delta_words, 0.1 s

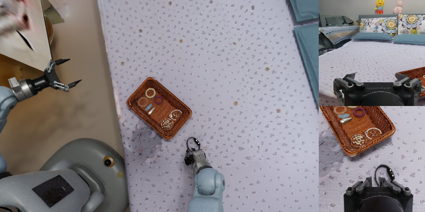R 142 1075 -61, -10 94 32, 95 0 30, 18. L -353 918 282, 83 29 48, 50 0 -86, 104. Camera 1166, 0 99 13, 100 0 0

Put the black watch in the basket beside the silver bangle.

R right 7 up 1 near 5 ccw 1 close 1
